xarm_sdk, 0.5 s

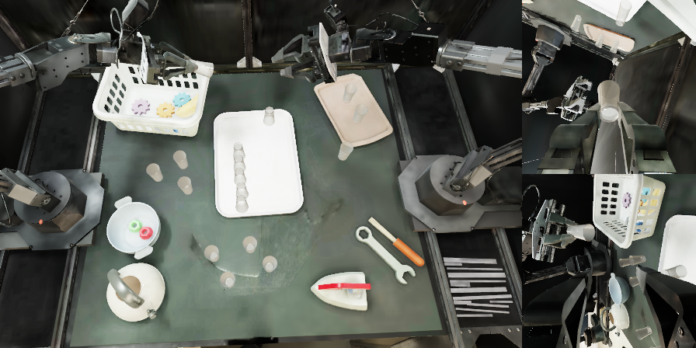R 223 -73 253, 17 91 -39, 7 -40 -91, 52. L 234 121 252, 16 -93 -34, 90 28 -33, 25. Camera -295 -3 842, 41 -2 -91, -5 -100 0
right.set_servo_cartesian([223.3, -72.8, 252.7, -113.1, -7.7, -7.4])
right.set_gripper_position(723)
left.set_servo_cartesian([233.9, 120.6, 252.3, -136.0, 61.4, 147.3])
left.set_gripper_position(355)

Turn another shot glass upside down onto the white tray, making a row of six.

right.set_servo_cartesian([186.9, -130.5, 220.8, -129.1, -13.3, -2.9])
right.set_gripper_position(735)
left.set_servo_cartesian([229.1, 138.5, 234.1, -151.3, 47.3, 148.5])
left.set_gripper_position(275)
